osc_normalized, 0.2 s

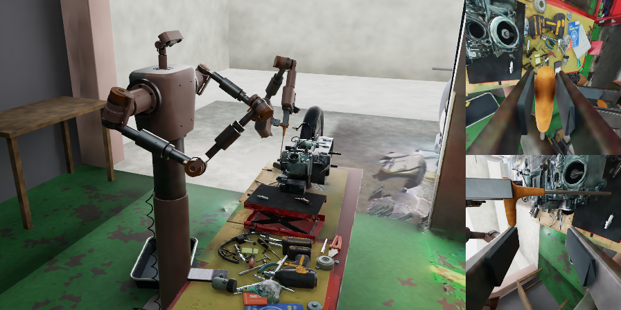R 496 39 528, 3 80 -60, 2 -60 -80, 47. L 541 128 529, 3 -52 -85, 6 -85 52, 19. Camera 935 -1683 1049, -32 88 -34, 94 34 0

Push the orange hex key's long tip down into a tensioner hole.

[-0.001, -0.003, 0.011, 0.000, 0.000, 0.000, -0.22, 0.110, 0.329, 0.136, 0.120, 0.043, 0.088, 0.87]
